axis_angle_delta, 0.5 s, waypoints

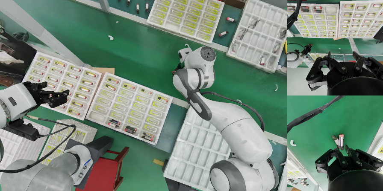R 698 -10 33, 0 19 -98, -100 5 1, 30. L 350 417 398, 48 -1 -88, -1 100 -2, 88. Camera 367 76 930, 13 6 -99, 36 -93 -1

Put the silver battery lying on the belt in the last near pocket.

right position: 0.2 0.1 -0.2; rotation: -0.03 -0.93 -0.37 0.1; gripper: 0.0
